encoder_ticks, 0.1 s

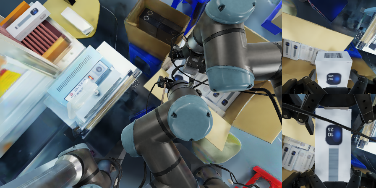R joints 96 -79 90 -102 -90 24, 548 -79 248, 0 0 -100, 31 95 0, 77. L joints 34 -94 114 -131 -74 -35, 463 -50 262, 42 -13 -90, 31 95 1, 88. Camera 343 73 780, 14 3 -99, 5 -100 -2
3141,1151,3076,893,1022,2323,77,2433,975,3344,559,1204,1653,88

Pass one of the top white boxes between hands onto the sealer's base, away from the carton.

3141,1151,3076,893,1022,2323,62,2436,981,3346,551,1202,1656,88
